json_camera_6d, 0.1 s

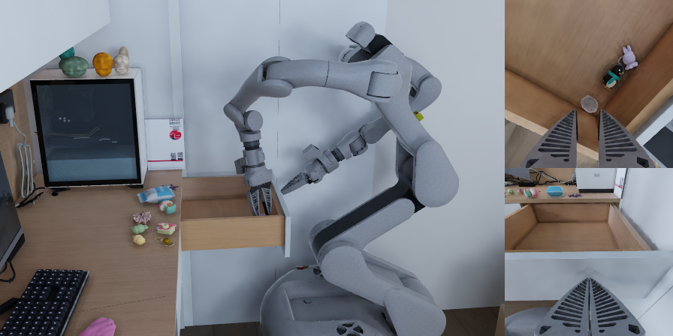R 126 91 2149, -81 57 12, -10 -33 94, 0. L 35 165 1913, 15 97 16, 78 -22 59, 38. Camera 768, 0 -94 -34
{"right": {"position": [0.126, 0.091, 2.149], "rotation": [-0.573, -0.751, -0.328, -0.098, -0.335, 0.937], "gripper": 0.000}, "left": {"position": [0.035, 0.165, 1.913], "rotation": [-0.611, -0.035, 0.791, 0.777, -0.220, 0.590], "gripper": 0.038}}

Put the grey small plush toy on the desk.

{"right": {"position": [0.126, 0.091, 2.149], "rotation": [-0.573, -0.751, -0.328, -0.098, -0.335, 0.937], "gripper": 0.000}, "left": {"position": [0.036, 0.168, 1.912], "rotation": [-0.612, -0.033, 0.790, 0.776, -0.219, 0.592], "gripper": 0.038}}
